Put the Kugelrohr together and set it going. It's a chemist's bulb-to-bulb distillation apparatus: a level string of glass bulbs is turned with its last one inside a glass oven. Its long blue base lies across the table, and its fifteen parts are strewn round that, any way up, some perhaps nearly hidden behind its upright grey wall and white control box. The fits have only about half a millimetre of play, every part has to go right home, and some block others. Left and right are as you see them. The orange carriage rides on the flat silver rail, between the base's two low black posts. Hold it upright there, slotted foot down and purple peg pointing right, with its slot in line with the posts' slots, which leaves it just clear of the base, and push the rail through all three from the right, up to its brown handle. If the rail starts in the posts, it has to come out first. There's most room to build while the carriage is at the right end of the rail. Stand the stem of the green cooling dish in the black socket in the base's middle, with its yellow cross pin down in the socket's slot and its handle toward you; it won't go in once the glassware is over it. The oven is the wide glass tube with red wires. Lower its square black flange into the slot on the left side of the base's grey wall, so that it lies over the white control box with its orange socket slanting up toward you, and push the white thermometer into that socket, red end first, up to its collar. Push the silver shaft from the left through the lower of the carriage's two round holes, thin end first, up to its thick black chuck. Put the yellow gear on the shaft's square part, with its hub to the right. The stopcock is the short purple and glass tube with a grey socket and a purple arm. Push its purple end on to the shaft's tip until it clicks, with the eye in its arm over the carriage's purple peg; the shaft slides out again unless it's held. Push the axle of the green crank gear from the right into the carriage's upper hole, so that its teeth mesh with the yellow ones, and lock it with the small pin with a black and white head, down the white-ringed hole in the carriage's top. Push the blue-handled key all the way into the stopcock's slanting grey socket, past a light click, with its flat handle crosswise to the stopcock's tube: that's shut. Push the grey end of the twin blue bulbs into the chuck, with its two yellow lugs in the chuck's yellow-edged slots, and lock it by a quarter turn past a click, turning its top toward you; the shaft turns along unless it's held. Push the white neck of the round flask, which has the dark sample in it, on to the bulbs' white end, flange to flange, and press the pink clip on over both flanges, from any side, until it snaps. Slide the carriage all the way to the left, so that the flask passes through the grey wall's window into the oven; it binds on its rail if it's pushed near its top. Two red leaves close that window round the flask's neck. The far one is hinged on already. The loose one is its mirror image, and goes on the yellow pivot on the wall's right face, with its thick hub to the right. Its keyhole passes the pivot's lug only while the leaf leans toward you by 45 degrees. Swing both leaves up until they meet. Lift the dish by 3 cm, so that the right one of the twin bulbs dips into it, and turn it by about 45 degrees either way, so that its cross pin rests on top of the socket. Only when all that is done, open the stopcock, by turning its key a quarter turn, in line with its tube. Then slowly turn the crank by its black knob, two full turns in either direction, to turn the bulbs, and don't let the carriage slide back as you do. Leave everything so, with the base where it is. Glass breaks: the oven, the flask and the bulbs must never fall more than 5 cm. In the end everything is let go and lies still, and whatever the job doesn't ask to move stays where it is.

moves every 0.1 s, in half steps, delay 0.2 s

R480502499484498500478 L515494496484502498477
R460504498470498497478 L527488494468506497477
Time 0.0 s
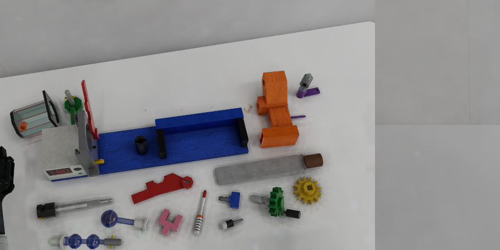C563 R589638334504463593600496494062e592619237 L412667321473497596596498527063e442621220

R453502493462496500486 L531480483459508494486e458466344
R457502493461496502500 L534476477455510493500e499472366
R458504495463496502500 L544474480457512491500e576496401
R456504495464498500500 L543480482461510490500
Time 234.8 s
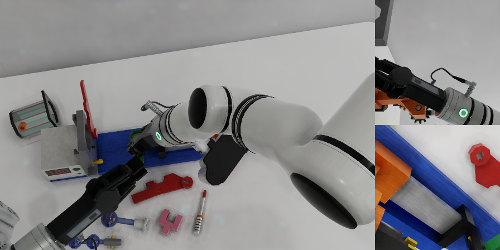C563 R477681334460587530440500420036e531571277 L485638304575495566495400497020e432615202

R500500500500500500514 L468536487464494509511
R500500500500500500509 L468536485466496511500
R507488495500500500507 L468534487466496511500
R513474492 L468534485464496511500
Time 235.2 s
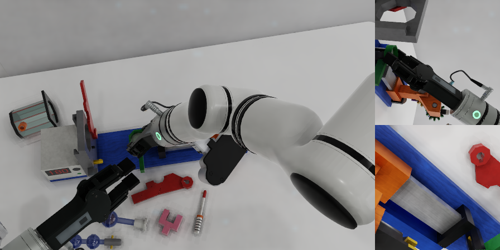C563 R477681334460587530440500420040e531570278 L481642302573510568497402518036e427611198

R519456493 L466534487466496511500
R523444494 L466534487466496513500
R516462500 L468532487466498513500
R505484507 L468530487468498511500
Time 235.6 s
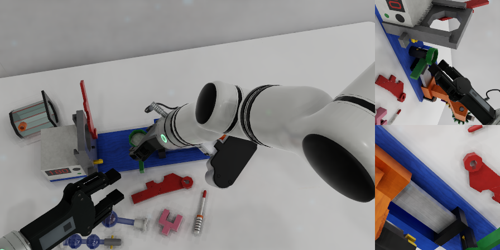C563 R479677331460587529442500419044e532563280 L475648300570529565500409541037e418603196

L465530489466498511500
L465530489466498511500
L465528492468498511500
L467530491466498511500
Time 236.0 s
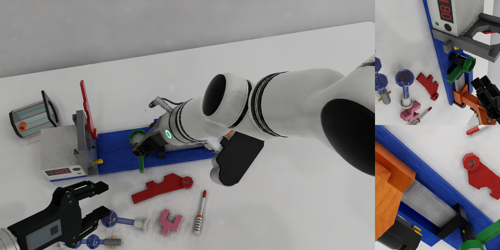C563 R481673330460587530441500420044e534557281 L469655297566550556503423564037e407591202

L465528490468498511500
L465526492468498511500
L467528491466498511500
L469526491466500509500
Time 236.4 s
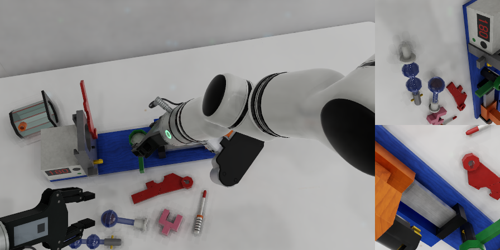C563 R481673330460587530441500420044e534557281 L462662294561568541504445584037e400579215

L469526491466498509500
L471526491466496509500
L484514498481500505500
L488512498483500503500
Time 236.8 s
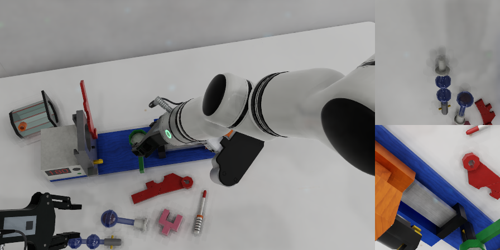C563 R481673330460587530440500420044e534557281 L455668291555580523504470595037e400574227

L485518490477498503500
L487516494479498503500
L496510497488500502500
L498508498490500500500
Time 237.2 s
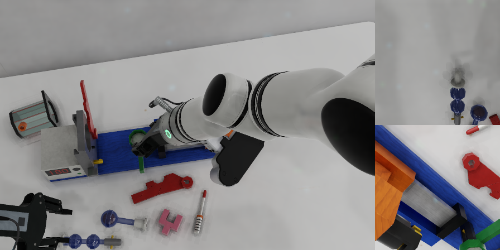C563 R481673330460587530440500420044e534557281 L451672290552585512504484599037e402574235

Re507500505 L493510495488498502500
Re509500505 L493512493488498502500
R504500503 L495512495488500502500
L493512495488500502500
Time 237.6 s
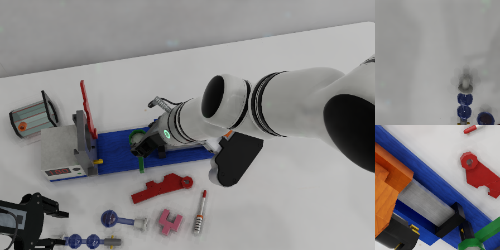C563 R481673330460587530440500420044e534557282 L449673289551586505503492600037e404575240

L496508497490500502500
L501504496494500501500
L502502498
L500502498
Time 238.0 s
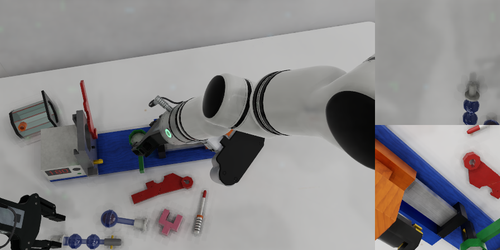C563 R481673331460587530441500420044e535557282 L447675288549587499503500600037e406576244

hold
hold
hold
hold
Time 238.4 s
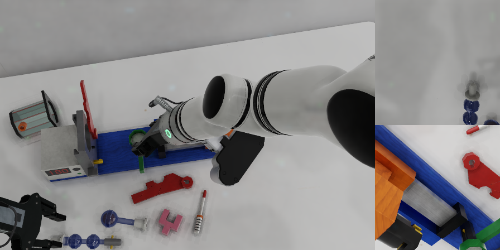C563 R481673330460587530441500420044e535557282 L448675288549587498503500600037e407576245

hold
L496530499500500498500
L494556499
L497562495501498496500
L501544496
L509534497
